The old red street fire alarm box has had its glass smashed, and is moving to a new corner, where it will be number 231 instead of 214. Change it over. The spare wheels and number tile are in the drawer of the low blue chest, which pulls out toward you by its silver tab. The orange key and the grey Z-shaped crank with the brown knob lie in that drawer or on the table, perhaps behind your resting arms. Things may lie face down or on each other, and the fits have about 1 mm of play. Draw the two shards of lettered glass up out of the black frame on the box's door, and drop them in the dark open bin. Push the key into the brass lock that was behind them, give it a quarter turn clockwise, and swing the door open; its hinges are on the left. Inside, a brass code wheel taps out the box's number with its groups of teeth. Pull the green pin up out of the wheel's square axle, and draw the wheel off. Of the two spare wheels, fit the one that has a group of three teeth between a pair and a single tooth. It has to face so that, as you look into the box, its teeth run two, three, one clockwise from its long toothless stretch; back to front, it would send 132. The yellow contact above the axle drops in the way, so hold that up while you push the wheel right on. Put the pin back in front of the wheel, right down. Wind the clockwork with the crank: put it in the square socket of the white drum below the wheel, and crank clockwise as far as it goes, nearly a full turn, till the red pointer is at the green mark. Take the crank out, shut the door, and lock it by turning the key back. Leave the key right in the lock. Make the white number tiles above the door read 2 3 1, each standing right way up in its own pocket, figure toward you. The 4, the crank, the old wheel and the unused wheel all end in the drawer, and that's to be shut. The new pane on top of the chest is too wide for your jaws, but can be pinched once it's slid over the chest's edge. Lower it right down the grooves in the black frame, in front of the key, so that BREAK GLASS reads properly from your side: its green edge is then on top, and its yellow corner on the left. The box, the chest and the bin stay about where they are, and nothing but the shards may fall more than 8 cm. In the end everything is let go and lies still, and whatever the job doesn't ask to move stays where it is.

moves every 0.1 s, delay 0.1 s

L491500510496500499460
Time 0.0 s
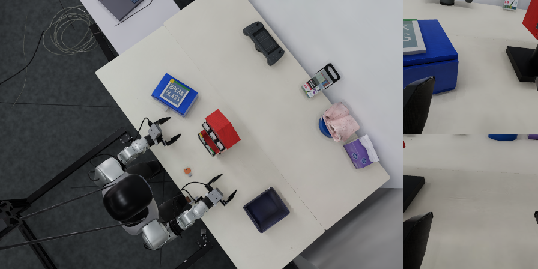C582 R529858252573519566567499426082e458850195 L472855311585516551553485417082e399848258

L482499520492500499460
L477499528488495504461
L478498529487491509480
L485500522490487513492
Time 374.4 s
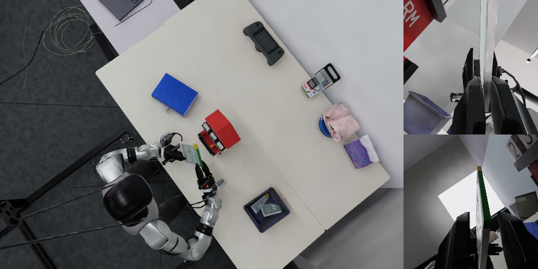C582 R497817270469456585565555552020e493832188 L485829274573436474434446448005e407849274

R500500501500500499480
R500500500500500499493
hold
hold
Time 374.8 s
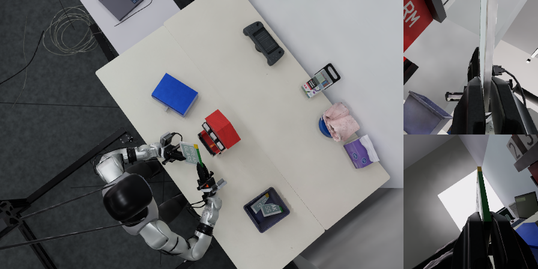C582 R497817270469457585566554552005e493832188 L485829274573436474434446448005e407849274

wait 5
L500500499500500500514
L500500499500500500510
L500500500500500500506
hold
hold
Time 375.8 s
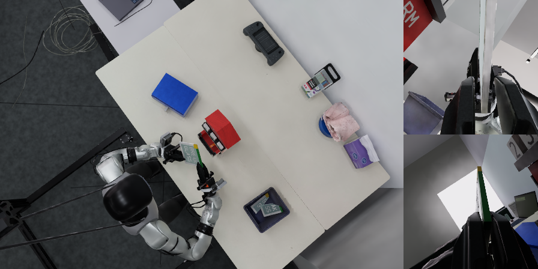C582 R497818270468457585566554552005e493832188 L485828274573436474434446448014e406849274

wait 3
L496504501
L492508503
L490510504
L491509505
L493507505
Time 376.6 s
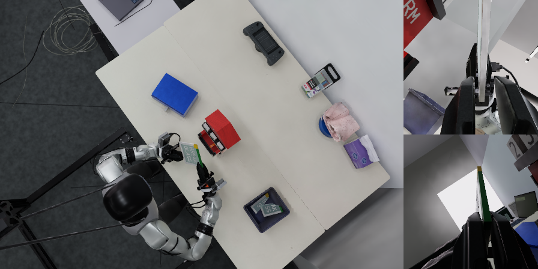C582 R497818270468457585566554552005e493832188 L482831274572436474434446448014e405848274

L496505504
L496505504
L495505504
L494506504
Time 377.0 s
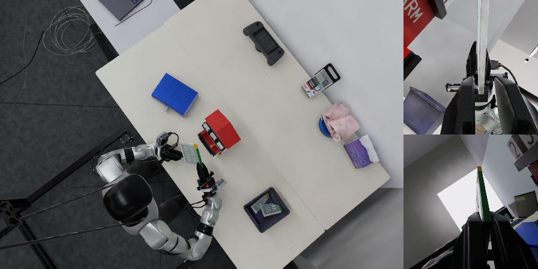C582 R497818270468457585566554552005e493832188 L480832275572436474433446448014e404848274

L494506504
L496504504
L498503503
L499502502
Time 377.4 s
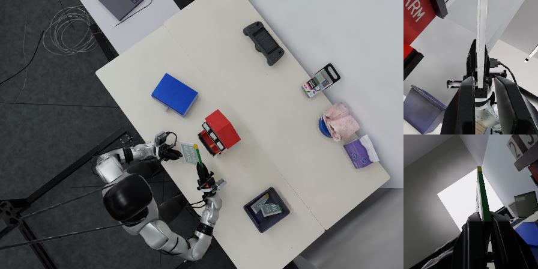C582 R497818270468457585566554552005e493832188 L478834276572436474433446448014e403848274

L500502502
L500501502
L500501502
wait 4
R502498504499499493496
R505495507497498485496
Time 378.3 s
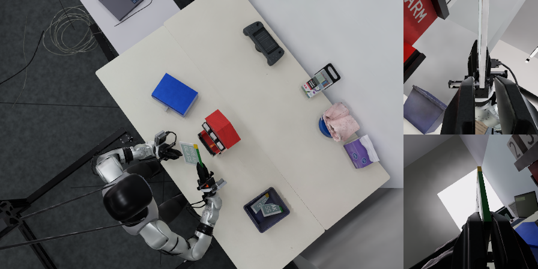C582 R497817270467457584567553553005e495831189 L478834276572436475434446448014e403848274

R508495508496498479496
R509497508496498479496
R509497508496498479496 L502499501505495503500
R509497508495499479496 L504498502511489506500
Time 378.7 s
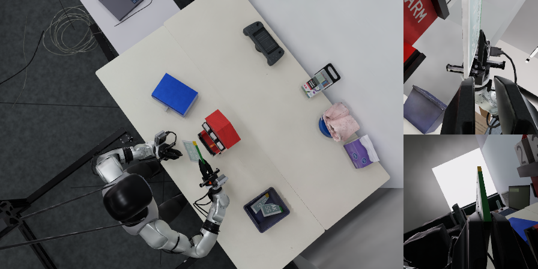C582 R499814273454471584577535554005e499826193 L479834277574437476436445447014e402847273

R510497508495499478496 L504496502516486507500
R510497509496499478496 L505495502517485507500
R511497509496499479496 L505494502517485507500
R512497508496499479496 L505494502517485507500
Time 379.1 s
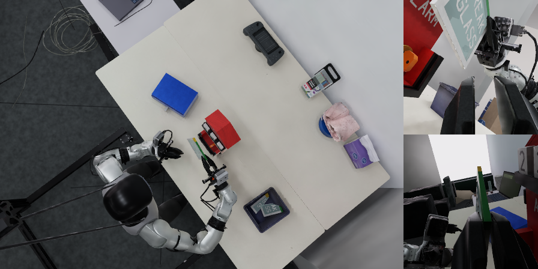C582 R501813276447487584582517555005e503820197 L480834278583449478450449429014e399846273

R512496508495499479496 L505494503517485507500
R513496508496500478496 L505494503517485507500
R512496508496500479496 L504494502517486507500
R512496507497500481496 L504495502516487506500
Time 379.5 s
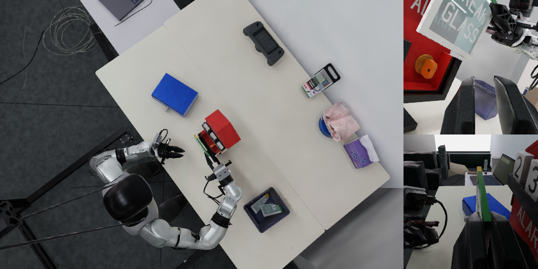C582 R504811279443508582582495557005e506814202 L482833279592463486472462412014e396845272

R509496506498500486496 L503496501512490505500
R506498504499501493496 L503496502512489505500
R504498502 L503496502514487507500
R503497501 L504496502517486508500
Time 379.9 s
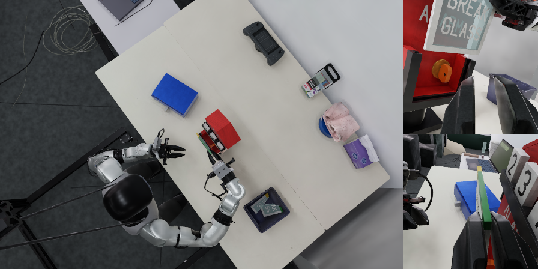C582 R505811280444518581580487558005e507811204 L483832281596472495488475404014e395845272

R502496501 L504496502517486508500
R502496502 L504496501517486508500
R503496502 L504496501516485508500
R502496501 L503496500511491505500
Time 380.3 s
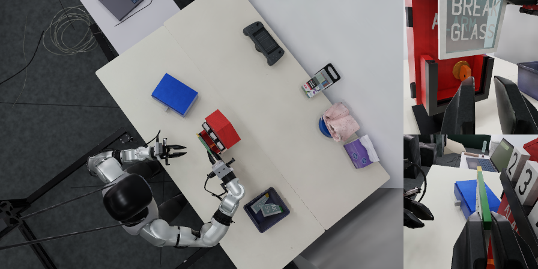C582 R506810280444517581580486558005e507811204 L485832282598483508507495400014e395845272

R501497501 L502497499505496502500
R500498501 L500498498
R500498500 L500498498
L500498498
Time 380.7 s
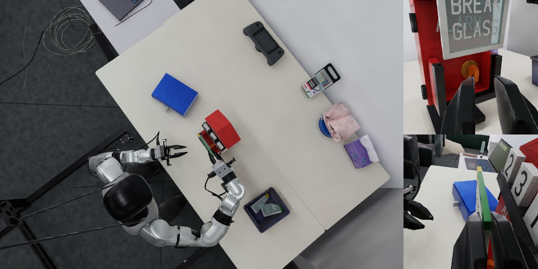C582 R506810281445517581580486558005e507810204 L485831283598485511511499401014e395845272

L500498498
L500498498
hold
hold
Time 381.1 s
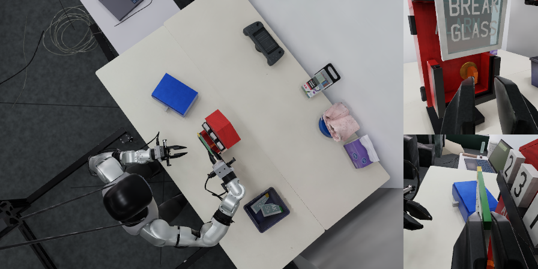C582 R506810281445517581581486558005e507811205 L485831282598484511511499401014e395845272

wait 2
R499500502502499501496
R497501503504499501496
R498503502504499501496
R499505501
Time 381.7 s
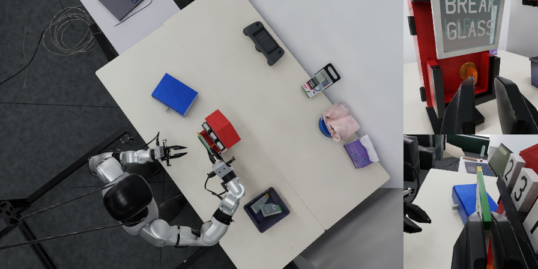C582 R506810281444514582580485558005e507811205 L485831282598484511511499401014e395845272

R499505501
R500506500
R500506500
R500506500
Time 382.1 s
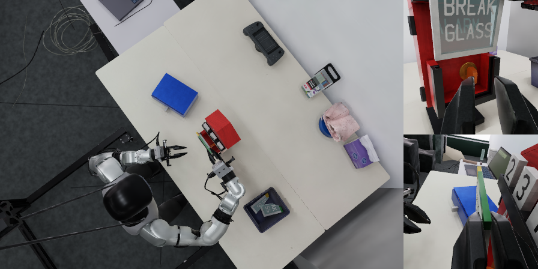C582 R505811281443512581580484558005e507813205 L485831282598484511511499401014e395845272

R500506500
R500507501
R499506501
R499507500
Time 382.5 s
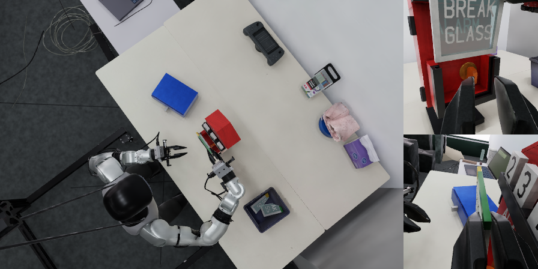C582 R505811282443512582580484558005e507813205 L485831282598484511511499401014e395845272

R499507500
R497507500
R498506500
R498507500
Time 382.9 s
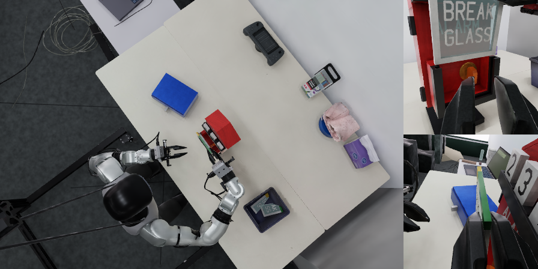C582 R505812282444512582580484558005e507814205 L485831282598484511511499401014e395845272

R500507501498500501496
R501507501497500502496
R503509502497500504496
R504509502496499506496
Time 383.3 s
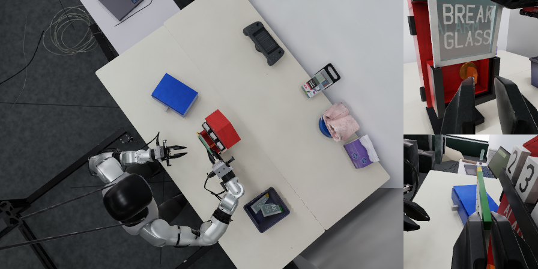C582 R505813282444512582580485558005e506814205 L485831282598484511511499401014e395845272

R504510502496499507496
R504511503495500507496
R500500500500500500496
R500500500500500500496
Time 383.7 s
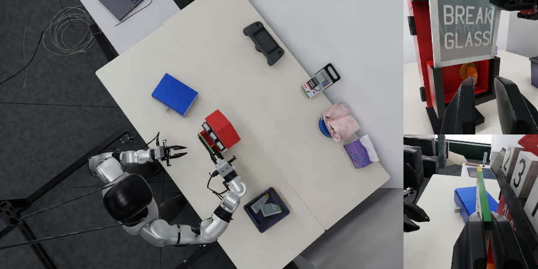C582 R507813282442510581580491559005e506814207 L485831282598484511511499401014e395845272

hold
R500502500
hold
R499502500
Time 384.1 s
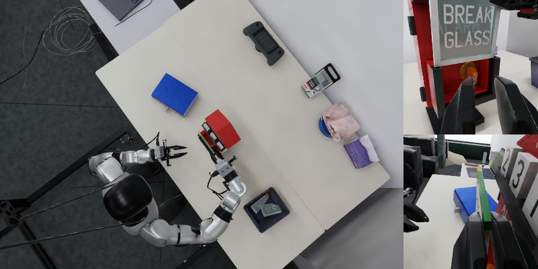C582 R507813282442510581580490559005e507814207 L485831282598484511511499401014e395845272

R497502499500500497496
R494501498500501494496
R493501497500501493496
R495503498499500496496
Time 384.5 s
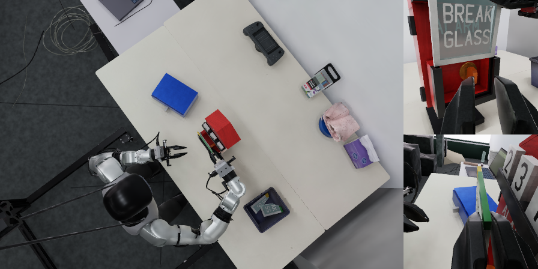C582 R506813282443511581580487558005e507814206 L485831282598484511511499401014e395845272

R497504499
R499505499
R498506500
R499506500
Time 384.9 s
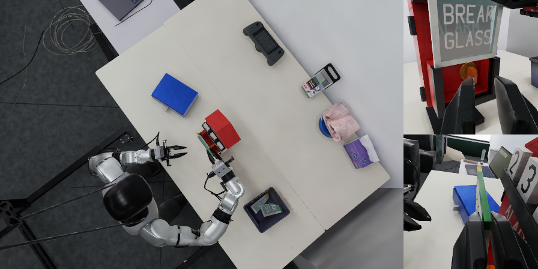C582 R505813282443512581580485558005e506814205 L485831282598484511511499401014e395845272

R501506500498500501496
R503508501497500503496
R504510502496500505496
R505512502495500507496
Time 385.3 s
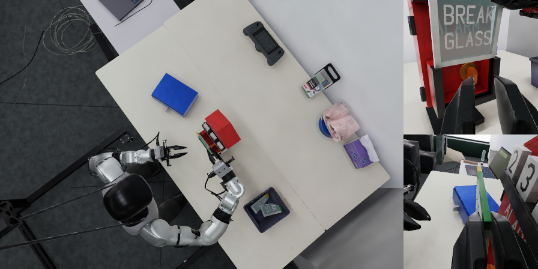C582 R506813282443511581580486558005e506814206 L485831282598484511511499401014e395845272

R500500500500500500496
R500500500500500500496
hold
R500502500
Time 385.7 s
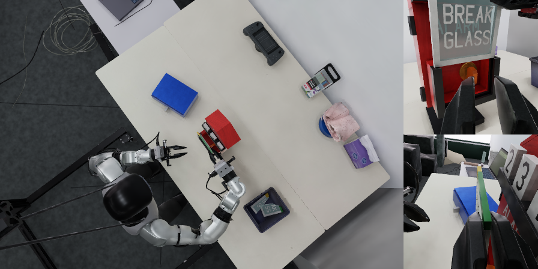C582 R506813282443510581580488558005e506814206 L485831282598484511511499401014e395845272

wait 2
R498501499500500499496
R498500498499500497496
R497499498499500496496
R498499498499501496496
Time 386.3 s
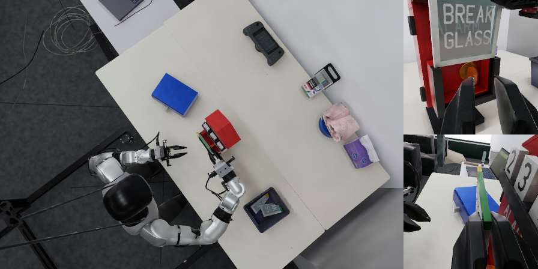C582 R506813282443511581580486558005e507814206 L485831282598484511511499401014e395845272

R499499499
hold
hold
hold
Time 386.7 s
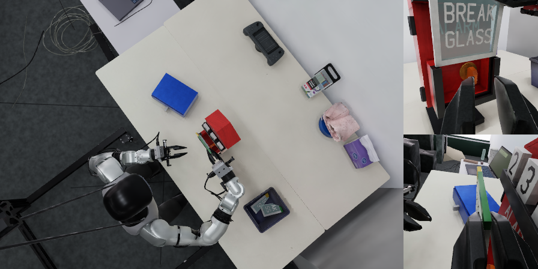C582 R505812281443513581580485558005e507813205 L485831282598484511511499401014e395845272

hold
R501501500500499499496
R501502500
R501502501
R499503501
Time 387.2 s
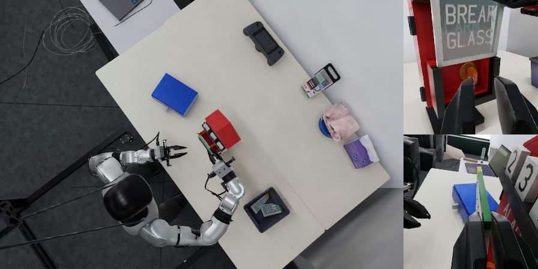C582 R506813281443513581580484558005e507813205 L485831282598484511511499401014e395845272

R498503501
R497504501
R496505501
R497505501
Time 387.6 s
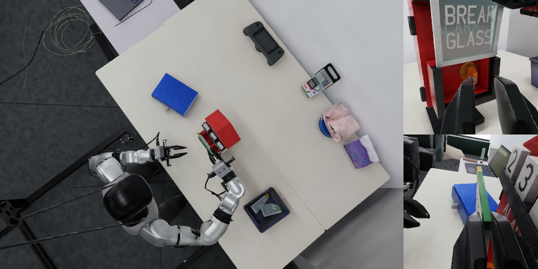C582 R505813281443513581580484558005e507814205 L485831282598484511511499401014e395845272

R498505501499499502496
R500505501498499503496
R501505501498500504496
R502506502498500505496
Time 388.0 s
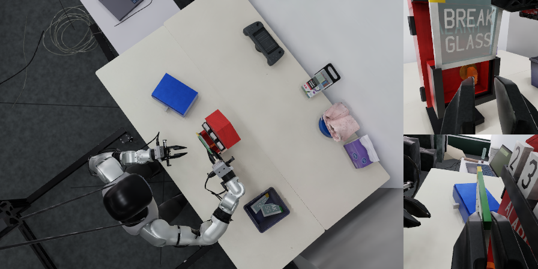C582 R506814282443513581580486559005e506814206 L485831282598484511511499401014e395845272

R503506502498499506496
R504507502497499507496
R504506502497499507496
R503504502498499506496
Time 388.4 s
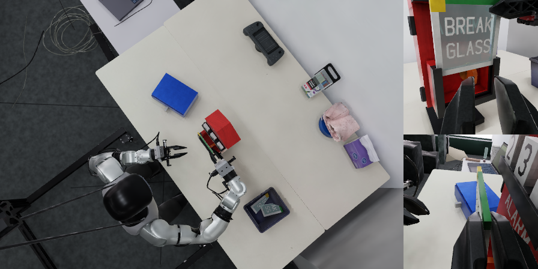C582 R507816282442512580580492559005e506815208 L485831282598484511511499401014e395845272

R502506502499500504496
R500507501
R500507501
R500508502499500502496
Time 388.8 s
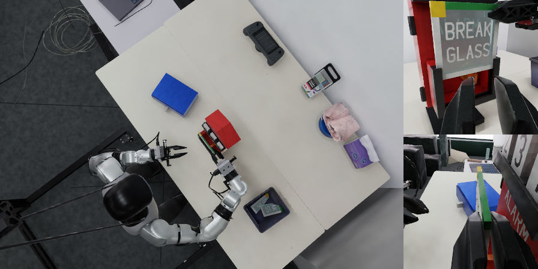C582 R507818283441511580580495559005e506815209 L485831282598484511511499401014e395845272

R500510502
R500510501
R500511501499500501496
R500511501499499502496
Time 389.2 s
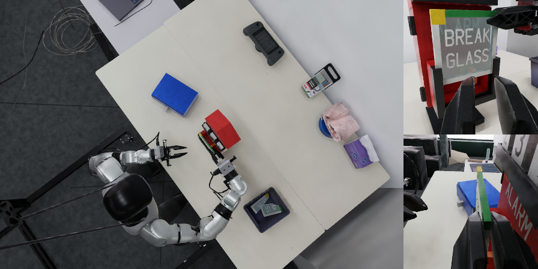C582 R508820283441511580580497559005e506816209 L485831282598484511511499401014e395845272

R500510502
R500511502498500501496
R499512502
R499511502498500501496
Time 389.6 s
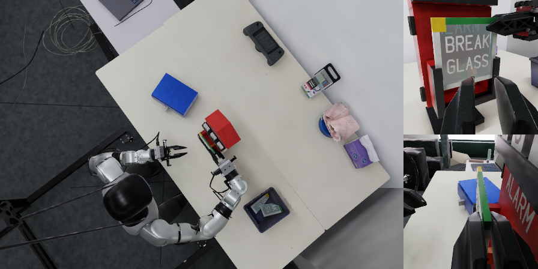C582 R508823283441511580580498560005e505817210 L485831282598484511511499401014e395845272

R500511502
R499511502
R499511501499500501496
R500500500500500500496
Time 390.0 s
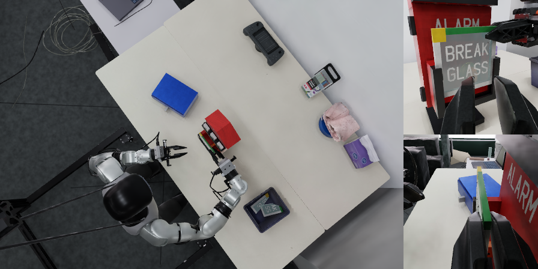C582 R508825283440511580580500560005e505818211 L485831282598484511511499401014e395845272

R500500500
hold
hold
hold
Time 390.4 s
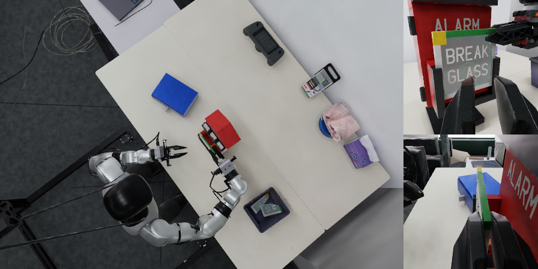C582 R508825283440511580580500560005e505818211 L485831282598484511511499401014e395845272

R499500500500501501496
R499500500499502501496
R499503500
R500506500
R500508500
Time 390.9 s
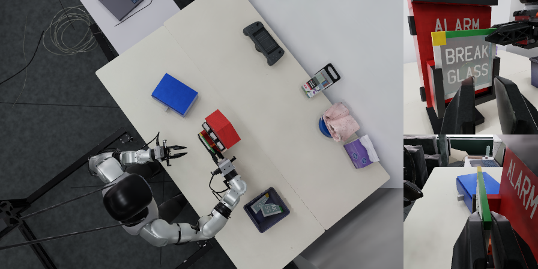C582 R508826283442511580581500559005e505819210 L485831282598484511511499401014e395845272

R500508500
R500509500
R499509500
R499508500
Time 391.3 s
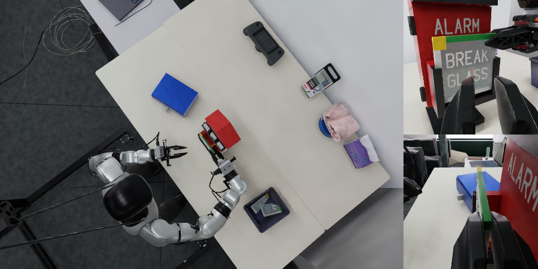C582 R508828283442510581581500559005e505820211 L485831282598484511511499401014e395845272

R499508500
R499508500
R500508500
R499507500
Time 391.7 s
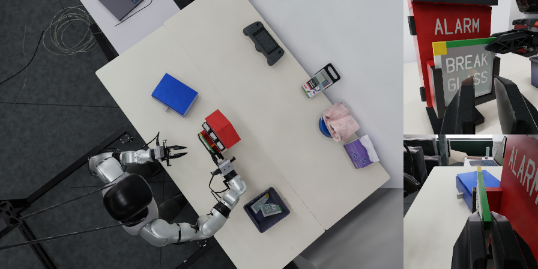C582 R508829283442510581581500559005e504820211 L485831282598484511511499401014e395845272

R500506500
R499506500
R499505500
R499504500
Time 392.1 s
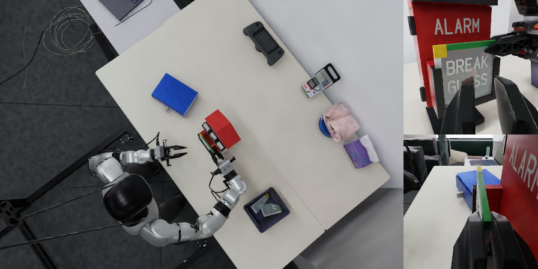C582 R508830283442510581581500559005e504821211 L485831282598484511511499401014e395845272

R499504500
R499504500
R499503500
hold
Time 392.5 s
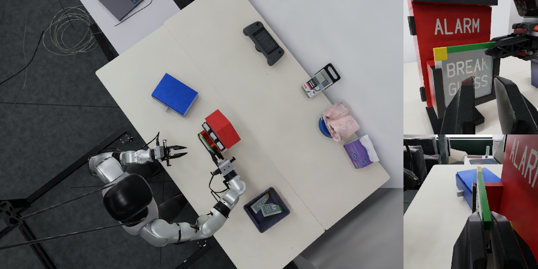C582 R508831283442511581581500558005e504821211 L485831282598484511511499401014e395845272

hold
hold
hold
R500501500500500500529 L494497509502499493535
R500501500500500501529 L488493517504499487535
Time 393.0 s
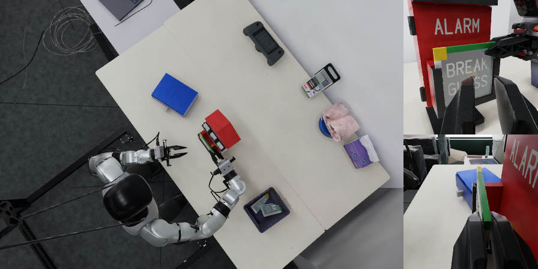C582 R508830283442511581581500558009e504821211 L485831282598483511511499401021e395845271

R500501500499499501521 L484490524506498482522
R500501499499500500505 L483488526506498480500
R504501495 L488492518504498487500
R507499491 L493495510502499493500
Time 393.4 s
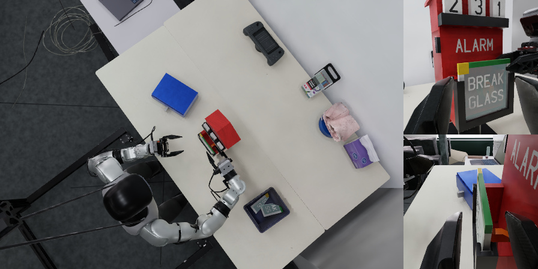C582 R508830283442511581581500558033e504821211 L480828290592463511513503401049e394845271

R509499487 L498497503
R511498487 L499499503
R507495489505505497500 L499499502
R504492491508510493500 L499500502
